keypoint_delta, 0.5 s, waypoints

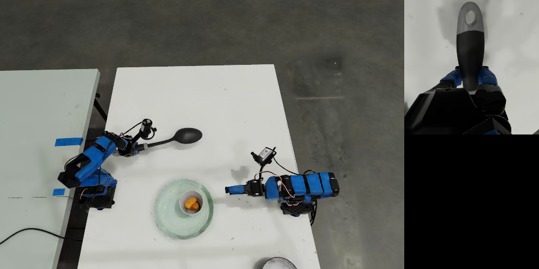R 87 699 182, -94 33 -3, 33 94 12, 49. L -251 779 363, 16 96 22, -26 -17 95, 28. Camera 844, 0 88 47, 100 1 0

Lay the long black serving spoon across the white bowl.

R497510503500485505488479502 L502479495514500481499492535
